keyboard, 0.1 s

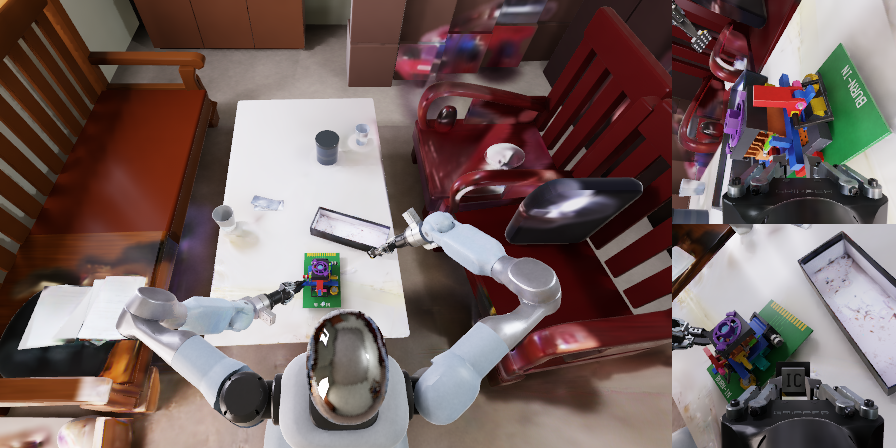R 169 1184 623, -60 79 9, 61 39 68, 25. L -104 1307 543, 68 44 59, -12 86 -49, 21. Camera 1383, 2 85 53, 100 -2 0

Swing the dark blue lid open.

R> x25 L> x1
